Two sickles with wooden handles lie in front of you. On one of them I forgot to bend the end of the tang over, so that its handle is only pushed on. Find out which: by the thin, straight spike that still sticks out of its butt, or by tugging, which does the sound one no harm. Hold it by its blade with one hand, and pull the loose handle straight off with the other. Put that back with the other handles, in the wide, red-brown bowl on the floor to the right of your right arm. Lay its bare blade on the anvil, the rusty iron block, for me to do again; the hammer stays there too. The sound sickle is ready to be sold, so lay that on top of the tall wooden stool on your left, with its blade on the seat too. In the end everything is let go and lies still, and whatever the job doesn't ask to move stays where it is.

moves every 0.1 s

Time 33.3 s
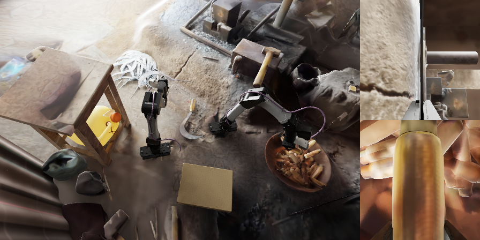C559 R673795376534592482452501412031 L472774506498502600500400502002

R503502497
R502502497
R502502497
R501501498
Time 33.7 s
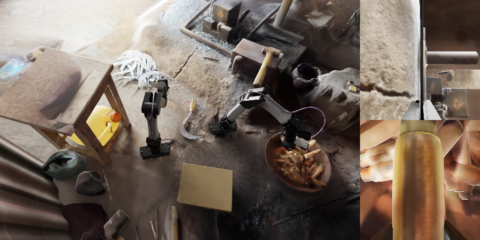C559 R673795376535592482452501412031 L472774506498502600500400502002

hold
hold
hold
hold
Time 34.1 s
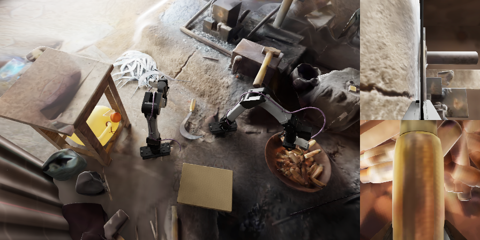C559 R673795375535592481452500412031 L472774506498502600500400502002

hold
R499502500
R499504500
R500507500
R500508500
R501508500
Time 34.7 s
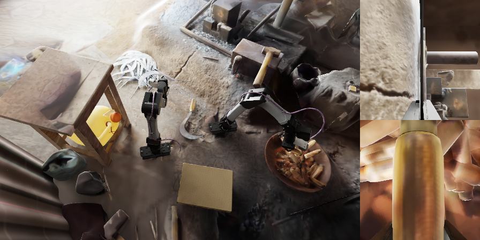C559 R673797376534592481452500412031 L472774506498502600500400502002

R501508500
R501507499
R502507499
R502507499
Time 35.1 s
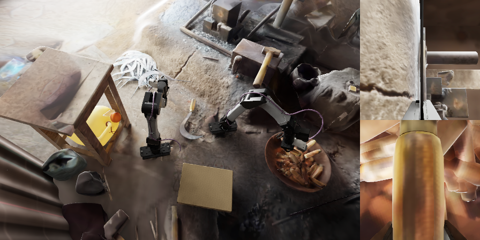C559 R673800376534592481452500412031 L472774506498502600500400502002

R502508499
R501507500
R501507500
R501507500
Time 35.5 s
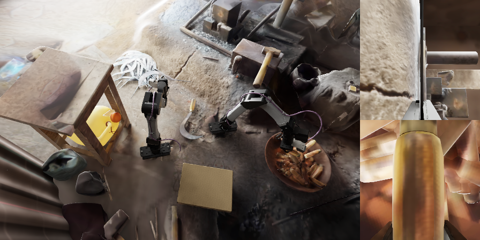C559 R673802376534592481452500412031 L472774506498502600500400502002

R502507499
R502508499
R502508499
R501507500
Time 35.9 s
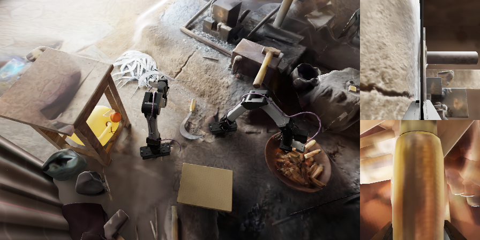C559 R673805376534592481452500412031 L472774506498502600500400502002

R501507500
R501507500
R502507499
R501508499
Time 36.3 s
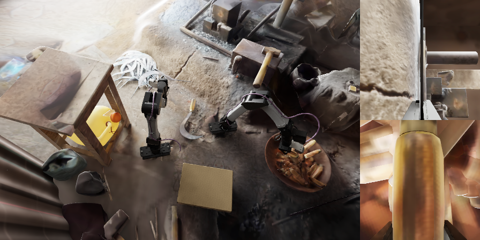C559 R673808376534592481452500412031 L472774506498502600500400502002

R502508499
R501507500
R501507500
R501508500
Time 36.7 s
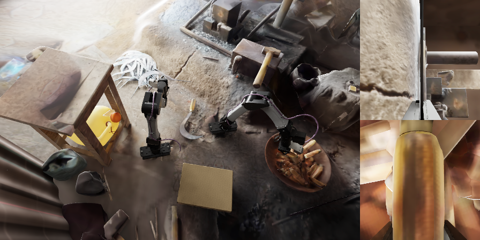C559 R673810376534592481452500412031 L472774506498502600500400502002

R502507499
R502508499
R501509500
R500500500
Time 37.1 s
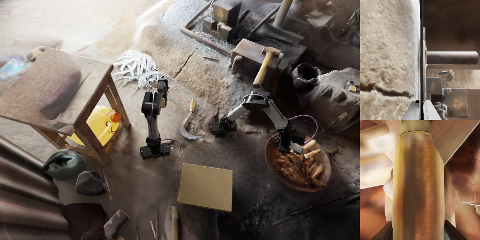C559 R673811375536591480452500412031 L472774506498502600500400502002

R500500500500500500490
hold
hold
R499500500500500500520
R500500500500500500520
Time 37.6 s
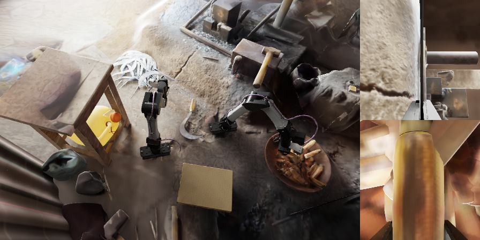C559 R674811375536591480452500412040 L472774506498502600500400502002

R500500500500500500518
hold
hold
hold
R501493501500500500496
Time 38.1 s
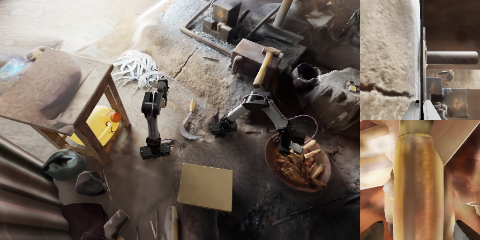C559 R674811375536591480452500412049 L472774506498502600500400502002

R503486501499499499500
R506472502499499498500
R509457502498498496500
R511447501497498494500
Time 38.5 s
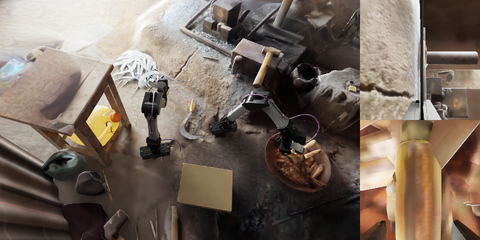C559 R674807375536591480452500412046 L472774506498502600500400502002

R509441505496498493500
R508439510497497493500
R507440514497497494500
R504453512498498495500
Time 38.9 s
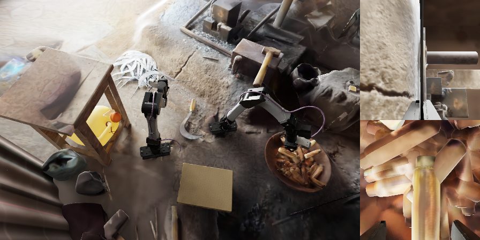C559 R677793376542588478454500411046 L472774506498502600500400502002

R503456516499498495500
R503455520499497494500
R507448524498497492500
R507453519498497492500
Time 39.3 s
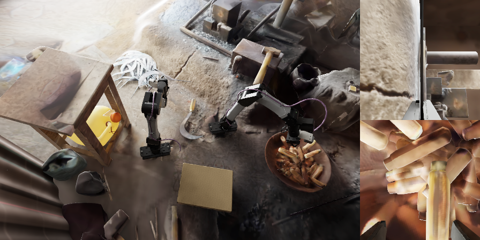C559 R679784381546586478456501410046 L472774506498502600500400502002

R506452521498498491500
R504454523499498491500
R505451529499497490500
R504456523499497490500
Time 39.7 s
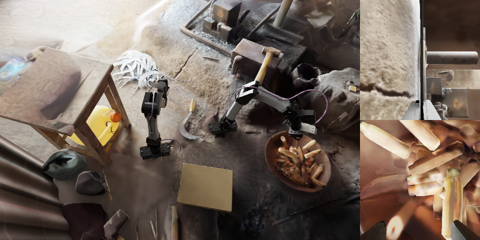C559 R681774387552583479459503409046 L472774506498502600500400502002

R503454524500498489500
R502454526500498489500
R504450533501497488500
R503456527500497489500
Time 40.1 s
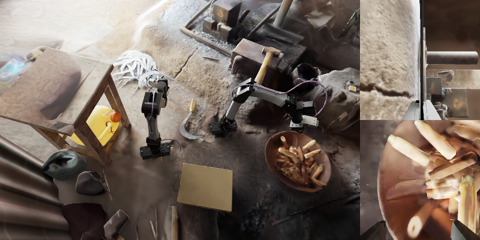C559 R682766395558579481462506408046 L472774506498502600500400502002

R500455526501497489500
R498456527501497489500
R498452534502496487500
R498457528501497489500
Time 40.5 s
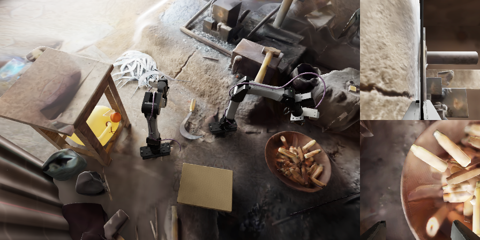C559 R682757403565575484465510407046 L472774506498502600500400502002

R496456528502497488500
R495455529503497488500
R494454535504496487500
R494458527503497489500
